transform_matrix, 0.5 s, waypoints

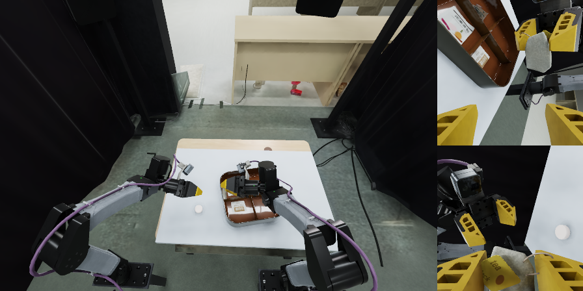R 294 -71 190, 12 96 -25, 19 -27 -94, 39. L 273 40 179, -2 -92 -38, -40 -34 85, 58. Camera -46 -70 870, 63 4 -78, 4 -100 -2
right matrix: 0.973 0.194 0.123 0.294 -0.066 -0.275 0.959 -0.071 0.220 -0.942 -0.255 0.190; gripper: 0.039
left matrix: 0.915 -0.404 -0.023 0.273 -0.174 -0.341 -0.924 0.040 0.365 0.849 -0.382 0.179; gripper: 0.058

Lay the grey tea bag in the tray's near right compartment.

right matrix: 0.980 0.171 0.103 0.289 0.101 -0.870 0.483 -0.193 0.172 -0.463 -0.869 0.138; gripper: 0.033
left matrix: 0.733 -0.672 -0.107 0.258 -0.644 -0.636 -0.426 0.053 0.218 0.381 -0.899 0.108; gripper: 0.059
